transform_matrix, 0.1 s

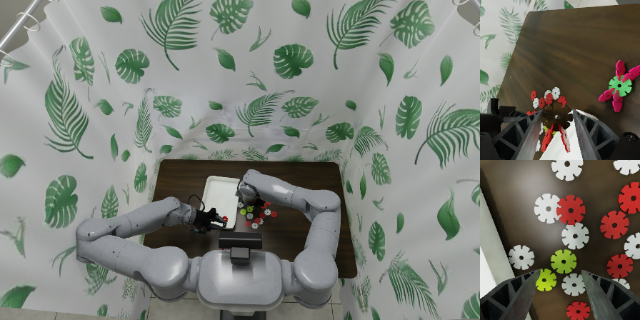R 393 -25 42, 0 0 -100, -37 -93 0, 41. L 274 93 116, 0 -81 -59, -42 53 -74, 31. Camera -122 -12 1320, 52 3 -85, 3 -100 -1
right matrix: 0.928 -0.373 -0.003 0.393 -0.373 -0.928 0.003 -0.025 -0.004 -0.002 -1.000 0.042; gripper: 0.041
left matrix: -0.908 -0.418 0.004 0.274 -0.249 0.532 -0.809 0.093 0.336 -0.736 -0.588 0.116; gripper: 0.031

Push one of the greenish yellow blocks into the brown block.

right matrix: 0.925 -0.380 0.000 0.391 -0.380 -0.925 -0.002 -0.024 0.000 0.002 -1.000 0.037; gripper: 0.040
left gripper: 0.024
